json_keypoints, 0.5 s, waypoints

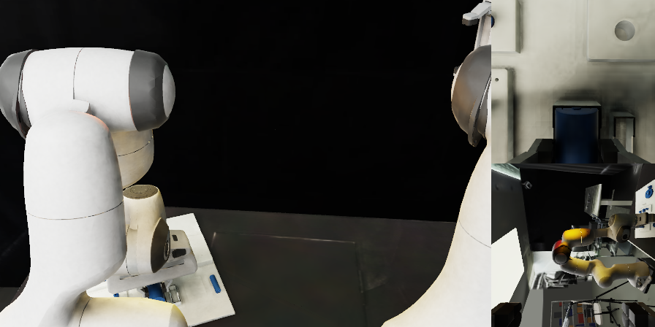R 401 -310 615, -40 91 -11, 4 -10 -99, 78. L 366 268 41, 0 0 -100, 38 -93 0, 32. Camera -387 31 880, 84 3 -54, 4 -100 0
{"right": {"points": [449.5, -419.5, 627.8, 399.3, -305.6, 663.9, 403.2, -315.1, 566.5]}, "left": {"points": [366.1, 268.2, 161.4, 375.7, 244.5, 41.4, 356.2, 292.2, 41.5]}}

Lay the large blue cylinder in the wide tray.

{"right": {"points": [449.6, -419.5, 627.9, 399.4, -305.5, 664.0, 403.4, -315.1, 566.6]}, "left": {"points": [367.6, 269.1, 157.9, 376.1, 249.4, 37.9, 359.9, 289.0, 37.9]}}
